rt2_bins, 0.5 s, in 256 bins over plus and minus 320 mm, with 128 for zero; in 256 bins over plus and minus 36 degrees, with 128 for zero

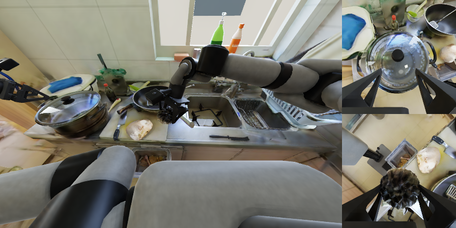R 332 75 216, -25 28 -93, 76 65 0, 74. L 416 641 260, 61 -23 -76, -35 -94 1, 81. Base. Camera 64 62 501, 70 0 -72, 0 -100 0

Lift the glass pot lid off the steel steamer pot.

0 128 128 128 128 128 128 64 128 128 128 128 128 128 27 130 135 122
